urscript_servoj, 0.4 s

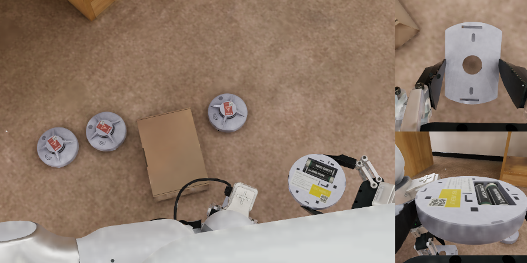R joints -106 53 42 104 30 26 -53, 251 -186 324, 57 81 -17, 82 -58 0, 97. L joints 27 -71 69 -92 -90 23 -61, 249 -67 58, 23 -14 -96, -54 -84 -1, 60. Camera 102 37 1192, 30 -5 -95, -16 -99 0
servoj([-1.8564, 0.9325, 0.7364, 1.8126, 0.5187, 0.4581, -0.9327]) # right
rq_move(4) # right
servoj([0.4654, -1.2434, 1.2000, -1.6014, -1.5710, 0.4012, -1.0710]) # left
rq_move(99) # left

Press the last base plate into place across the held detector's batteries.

rq_move(109) # right
servoj([0.4341, -1.1478, 1.1671, -1.7752, -1.6258, 0.4332, -1.1346]) # left
rq_move(205) # left
